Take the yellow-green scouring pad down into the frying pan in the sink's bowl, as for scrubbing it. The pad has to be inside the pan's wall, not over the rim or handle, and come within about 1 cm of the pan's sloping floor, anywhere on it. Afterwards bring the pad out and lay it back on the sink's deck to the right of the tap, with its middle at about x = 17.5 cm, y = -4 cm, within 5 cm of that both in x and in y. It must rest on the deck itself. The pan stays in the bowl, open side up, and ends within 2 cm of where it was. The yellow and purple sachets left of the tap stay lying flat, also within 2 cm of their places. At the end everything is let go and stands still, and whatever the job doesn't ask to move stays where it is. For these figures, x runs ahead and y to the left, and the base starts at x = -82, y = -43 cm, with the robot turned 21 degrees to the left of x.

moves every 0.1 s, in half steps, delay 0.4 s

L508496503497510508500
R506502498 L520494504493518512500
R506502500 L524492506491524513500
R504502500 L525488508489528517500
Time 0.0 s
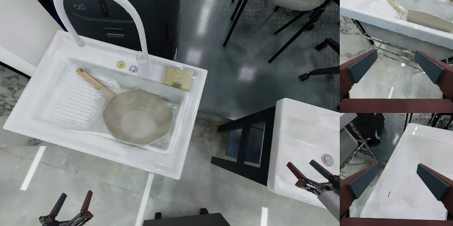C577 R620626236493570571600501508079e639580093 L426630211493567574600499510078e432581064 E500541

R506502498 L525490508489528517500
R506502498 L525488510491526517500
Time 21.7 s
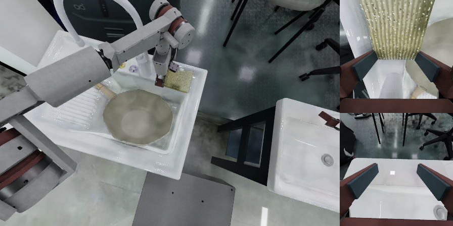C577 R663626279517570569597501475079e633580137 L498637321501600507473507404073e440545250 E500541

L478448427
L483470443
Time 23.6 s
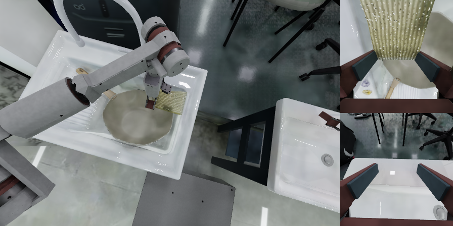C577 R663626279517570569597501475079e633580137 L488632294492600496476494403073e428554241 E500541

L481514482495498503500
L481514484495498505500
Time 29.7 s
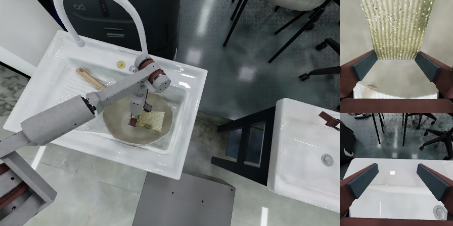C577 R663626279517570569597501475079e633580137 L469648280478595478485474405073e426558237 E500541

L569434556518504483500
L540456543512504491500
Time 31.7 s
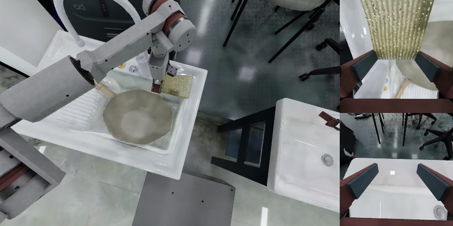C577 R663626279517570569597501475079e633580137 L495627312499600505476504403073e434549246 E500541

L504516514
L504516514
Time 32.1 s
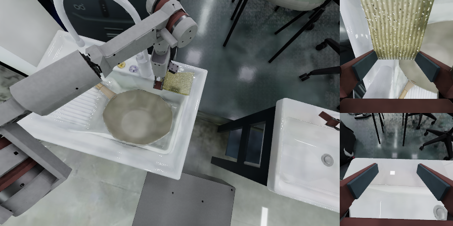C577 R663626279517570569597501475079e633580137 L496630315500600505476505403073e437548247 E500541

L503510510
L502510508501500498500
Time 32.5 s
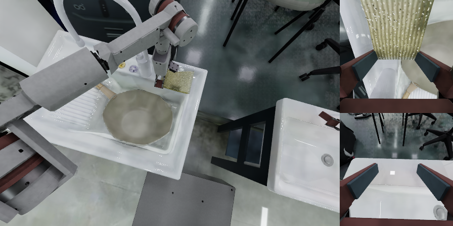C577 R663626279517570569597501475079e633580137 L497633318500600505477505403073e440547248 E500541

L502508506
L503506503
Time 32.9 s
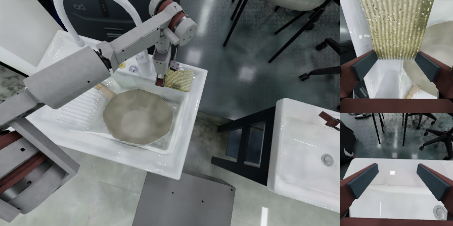C577 R663626279517570569597501475079e633580137 L497635320501600506477506403073e441547249 E500541

L500508500
L500508500
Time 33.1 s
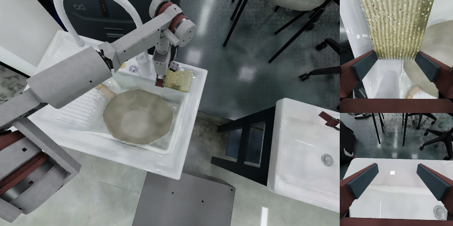C577 R663626279517570569597501475079e633580137 L498636320501600506477506403073e442546249 E500541

L500508500
L502510499502500499500
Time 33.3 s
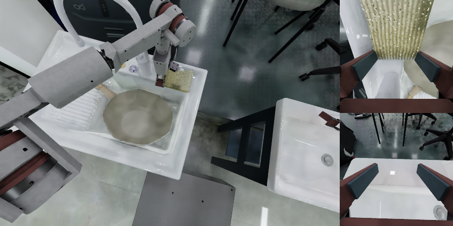C577 R663626279517570569597501475079e633580137 L497637321501600506477506403073e442546249 E500541

L500510500
L498510499
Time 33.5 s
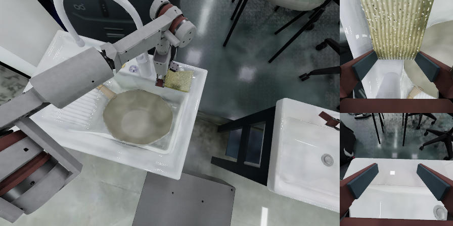C577 R663626279517570569597501475079e633580137 L497637321501600506477506403073e442546249 E500541

L500508500
L500506500
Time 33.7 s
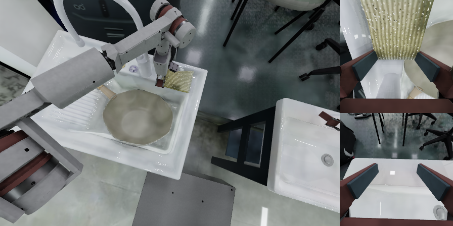C577 R663626279517570569597501475079e633580137 L498638322501600507477507403073e442547248 E500541

hold
hold
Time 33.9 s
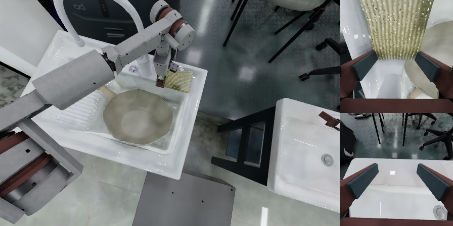C577 R663626279517570569597501475079e633580137 L498639321501600507477507403073e442547248 E500541

hold
hold
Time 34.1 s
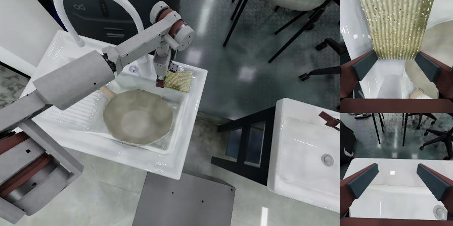C577 R663626279517570569597501475079e633580137 L498639321501600507477507403073e442547248 E500541

L500504500504500499514
L500506500508500498505
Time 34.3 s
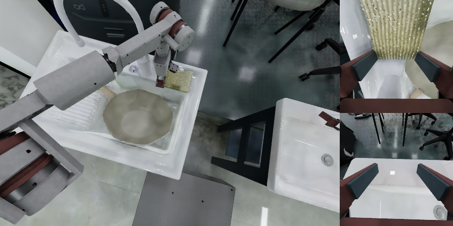C577 R663626279517570569597501475079e633580137 L498639321501600507477507403073e442547248 E500541

L501508502516500498500
L501510504522500496500
L500512500521502494500
L498510501521500494500
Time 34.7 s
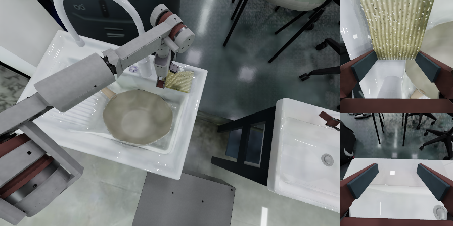C577 R663626279517570569597501475079e633580137 L498640321502600510477510403076e441549246 E500541

L498510501521500494500
L498510499517500495500
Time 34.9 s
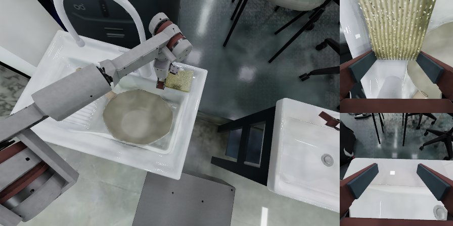C577 R663626279517570569597501475079e633580137 L499641322504598519477519404077e437552243 E500541

L498508499516500498500
L500508500516500498500
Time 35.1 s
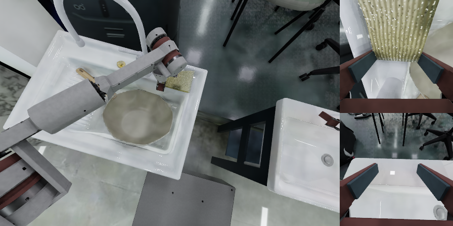C577 R663626279517570569597501475079e633580137 L499641323506596527478528407077e432556239 E500541

L495502497508500498500
L488494495
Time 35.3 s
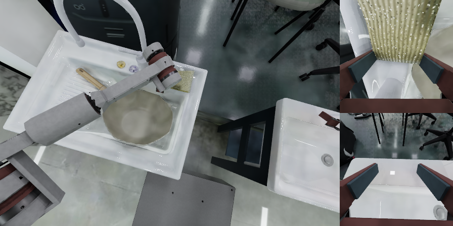C577 R663626279517570569597501475079e633580137 L499642323508594534478535409077e429559236 E500541

L484482494
L483472492
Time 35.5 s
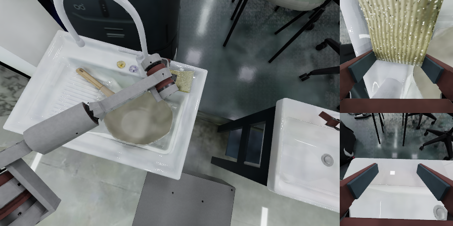C577 R663626279517570569597501475079e633580137 L499642324509591540479541411077e427561233 E500541

L487454483
L491438473
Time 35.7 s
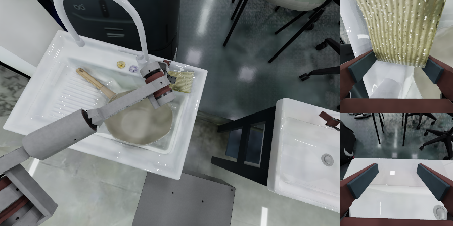C577 R663626279517570569597501475079e633580137 L498642323509591541478542412077e425561232 E500541

L508430467
L523426463
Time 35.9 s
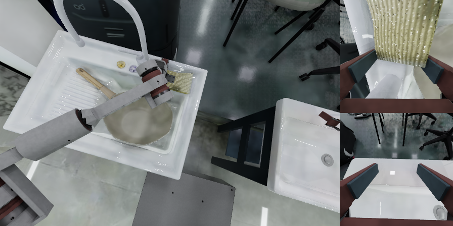C577 R663626279517570569597501475079e633580137 L496639322509591541478542412077e423561232 E500541

L526440466
L524454475
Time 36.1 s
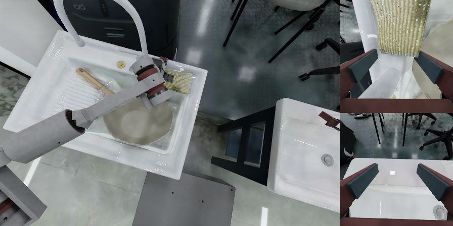C577 R663626279517570569597501475079e633580137 L495632319509591541478542412077e420561232 E500541

L515476488
L506494498
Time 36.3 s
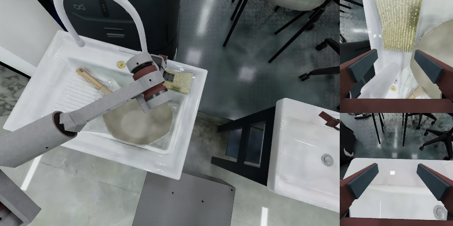C577 R663626279517570569597501475079e633580137 L497624315509591540479541411077e419561232 E500541

hold
hold
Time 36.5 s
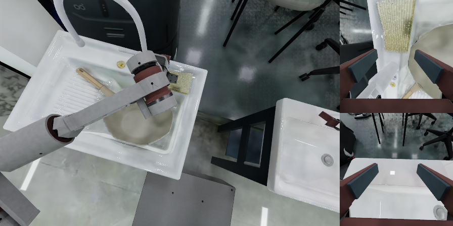C577 R663626279517570569597501475079e633580137 L499620312508591540479541411077e420561232 E500541

hold
hold
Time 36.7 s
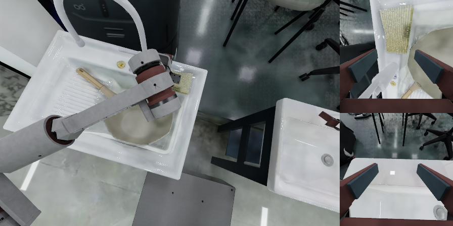C577 R663626279517570569597501475079e633580137 L500618312509591540478542412077e420561232 E500541

hold
hold
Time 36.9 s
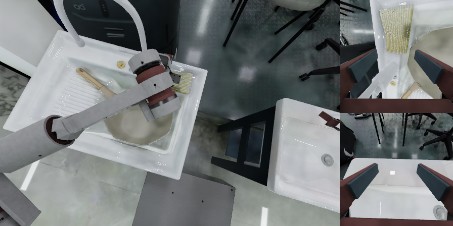C577 R663626279517570569597501475079e633580137 L500618312509591540479542412077e420561232 E500541

hold
hold
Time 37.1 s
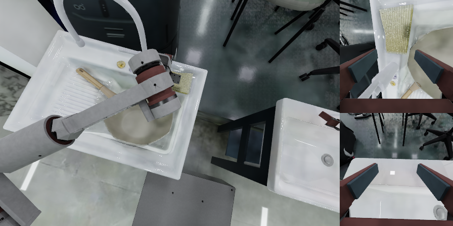C577 R663626279517570569597501475079e633580137 L500618312509591540479542412077e420561232 E500541

hold
hold
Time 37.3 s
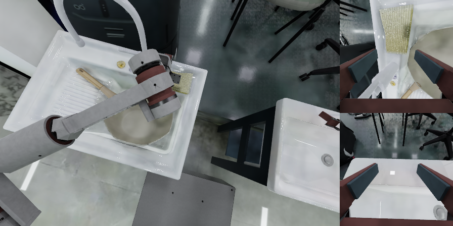C577 R663626279517570569597501475079e633580137 L500618312509591540479542412077e420561232 E500541

hold
hold
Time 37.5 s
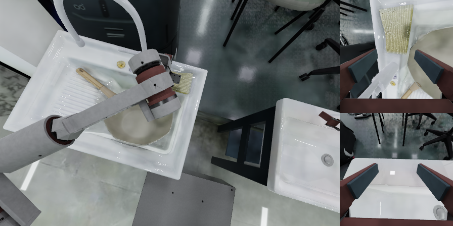C577 R663626279517570569597501475079e633580137 L500618312509591540479542412077e420561232 E500541

done
